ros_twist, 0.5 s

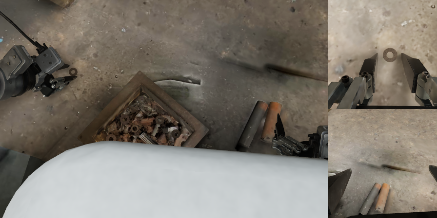R 306 -219 248, 82 10 -56, 13 -99 1, 101. L 408 269 12, 37 -44 -82, -76 -66 0, 32. Camera 83 19 1197, 21 2 -98, 9 -100 0

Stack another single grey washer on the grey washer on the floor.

right_twist: {linear: {x: 0.000, y: 0.000, z: 0.000}, angular: {x: 0.00, y: 0.00, z: 0.00}}
right_gripper: {position: 0.101}
left_twist: {linear: {x: -0.033, y: -0.070, z: 0.174}, angular: {x: 0.01, y: 0.00, z: 0.00}}
left_gripper: {position: 0.032}
